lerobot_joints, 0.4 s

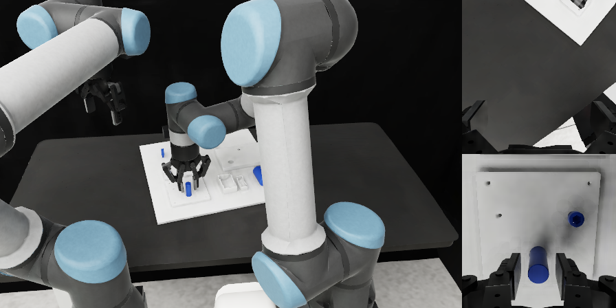R joints -156 -74 123 -139 -91 15, 379 65 53, 1 -1 -100, 17 -99 1, 30. L joints -205 -117 116 -90 -90 19, 329 248 318, 0 0 -100, -69 -73 0, 85. Camera -576 66 824, 81 -10 -58, -13 -99 0
{"right_j1.pos": -155.7, "right_j2.pos": -74.3, "right_j3.pos": 122.9, "right_j4.pos": -138.5, "right_j5.pos": -90.8, "right_j6.pos": 14.5, "right_grip.pos": 35, "left_j1.pos": -204.7, "left_j2.pos": -116.9, "left_j3.pos": 116.3, "left_j4.pos": -89.6, "left_j5.pos": -89.6, "left_j6.pos": 18.7, "left_grip.pos": 100}

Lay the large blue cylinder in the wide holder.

{"right_j1.pos": -155.7, "right_j2.pos": -78.0, "right_j3.pos": 121.3, "right_j4.pos": -133.5, "right_j5.pos": -90.8, "right_j6.pos": 14.5, "right_grip.pos": 35, "left_j1.pos": -204.7, "left_j2.pos": -116.9, "left_j3.pos": 116.3, "left_j4.pos": -89.6, "left_j5.pos": -89.6, "left_j6.pos": 18.7, "left_grip.pos": 100}
